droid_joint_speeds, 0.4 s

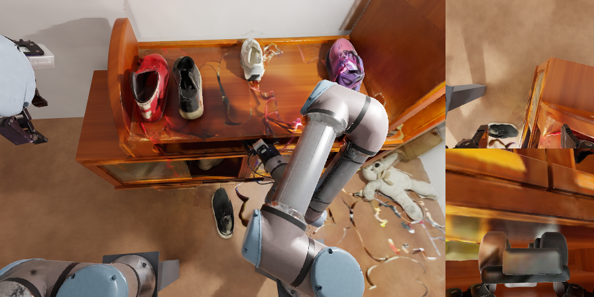R joints 58 -6 129 -281 -40 -17, 519 -177 573, 91 33 -24, -34 94 1, 72. L joints 83 -113 108 -85 -88 71, 340 351 991, -1 4 -100, 98 21 0, 87. Camera 66 -3 1420, 41 -5 -91, -7 -100 2

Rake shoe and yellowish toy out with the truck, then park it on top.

[0.00, -0.02, -0.01, 0.16, 0.26, -0.18, 0.63, 0.00, 0.00, 0.00, 0.00, 0.00, 0.00, 0.00]
